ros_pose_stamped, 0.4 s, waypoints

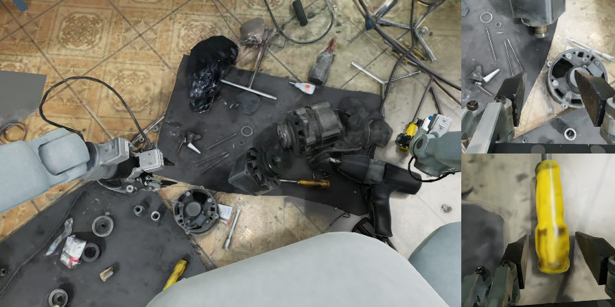R 321 -640 5, 31 -29 -91, -68 -73 0, 48. L 381 73 241, -8 -59 -81, -99 13 1, 46. Camera 100 13 1183, 29 -9 -95, -31 -95 0
right_pose: {position: {x: 0.3213, y: -0.6396, z: 0.0048}, orientation: {x: 0.909, y: -0.357, z: 0.202, w: 0.078}}
right_gripper: {position: 0.0483}
left_pose: {position: {x: 0.3805, y: 0.0730, z: 0.2414}, orientation: {x: 0.628, y: -0.713, z: 0.202, w: 0.237}}
left_gripper: {position: 0.0460}

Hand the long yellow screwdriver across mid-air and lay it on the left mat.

right_pose: {position: {x: 0.3207, y: -0.6376, z: 0.0036}, orientation: {x: 0.909, y: -0.356, z: 0.201, w: 0.076}}
right_gripper: {position: 0.0491}
left_pose: {position: {x: 0.3900, y: 0.0293, z: 0.2876}, orientation: {x: 0.604, y: -0.721, z: 0.220, w: 0.259}}
left_gripper: {position: 0.0484}
